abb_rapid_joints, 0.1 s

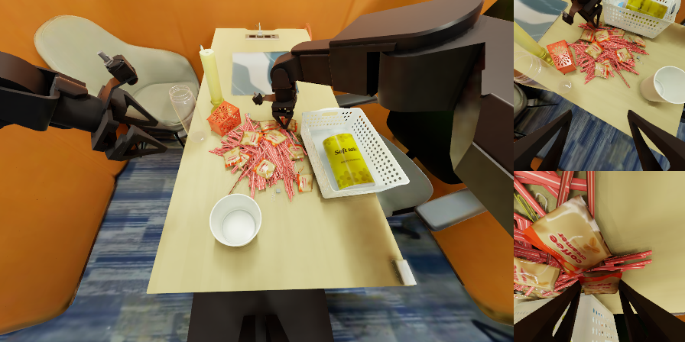R joints -82 4 118 -35 -93 42 76, 675 -97 29, -12 -21 -97, 96 -29 -5, 54. L joints 67 -75 -73 119 82 -18 -50, 464 226 187, 29 -55 -79, -88 -47 1, 82. Torso joints 120. Base. Camera 221 24 443, 51 -2 -86, -2 -100 1
T_ROB_R: MoveAbsJ [-82.3,4.1,117.8,-34.8,-92.7,41.8,76.3], vmax, fine, tool0;
T_ROB_R: g_MoveTo 53.7;
T_ROB_L: MoveAbsJ [67.3,-74.7,-73.3,119.3,82.0,-18.0,-50.1], vmax, fine, tool0;
T_ROB_L: g_MoveTo 81.5;
Set_torso [120.0];
Set_base [0.0,0.0,0.0];

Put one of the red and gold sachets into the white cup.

T_ROB_R: MoveAbsJ [-83.0,4.0,116.1,-35.5,-92.7,41.4,77.8], vmax, fine, tool0;
T_ROB_R: g_MoveTo 50.9;
T_ROB_L: g_MoveTo 81.6;
